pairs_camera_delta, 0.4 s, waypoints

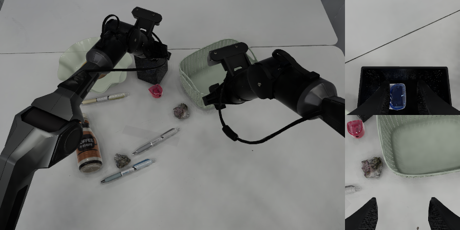R 119 -49 657, -19 7 98, 93 -32 20, 48. L -57 -184 810, 24 -5 97, 91 36 -21, 25. Camera 695, 0 -51 -86

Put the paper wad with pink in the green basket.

R: position x=-29 y=+38 z=+20 rotation rx=-8.9 ry=+7.8 rz=+10.0 grip=+24 | L: position x=-14 y=-5 z=-47 rotation rx=-0.5 ry=-0.3 rz=-0.2 grip=-2
